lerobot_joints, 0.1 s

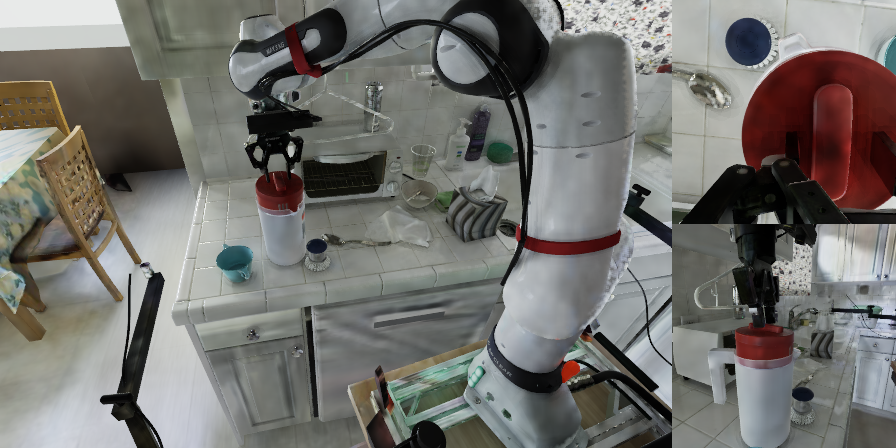R joints 23 19 7 -96 1 111 31, 547 317 462, -10 1 -99, 4 100 1, 46. Camera -216 437 925, 73 -26 -63, -34 -94 0
{"j1.pos": 23.0, "j2.pos": 19.1, "j3.pos": 6.6, "j4.pos": -95.6, "j5.pos": 1.1, "j6.pos": 110.9, "j7.pos": 31.0, "grip.pos": 54}

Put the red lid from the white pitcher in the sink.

{"j1.pos": 23.0, "j2.pos": 19.1, "j3.pos": 6.6, "j4.pos": -95.6, "j5.pos": 1.1, "j6.pos": 110.9, "j7.pos": 31.0, "grip.pos": 50}
